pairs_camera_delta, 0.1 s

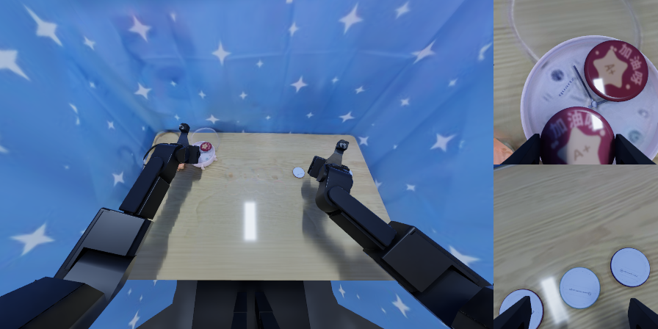R 287 7 582, 29 -20 94, 91 36 -20, 62. L -222 -47 650, 9 -9 99, 99 13 -8, 48. Base. Camera 613, 1 -50 -87

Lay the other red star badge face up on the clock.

R: position x=+0 y=+0 z=+0 rotation rx=-0.1 ry=-0.1 rz=+0.0 grip=+1 | L: position x=+0 y=+0 z=+5 rotation rx=-0.1 ry=+0.0 rz=+0.0 grip=-44 | base forward=+0 left=+0 turn_left=+0.0
